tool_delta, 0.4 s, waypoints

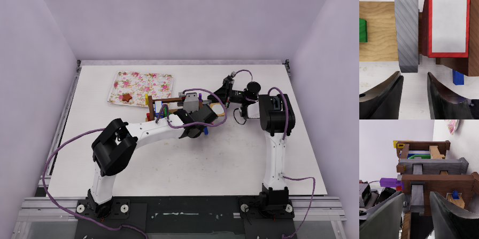R 138 851 634, -99 0 16, 0 100 0, 34. L 43 860 510, -6 68 73, 99 -3 11, 35. Camera 952, 0 85 53, 100 0 0

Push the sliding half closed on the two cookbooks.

R500500500500500500499 L486496524501496503499
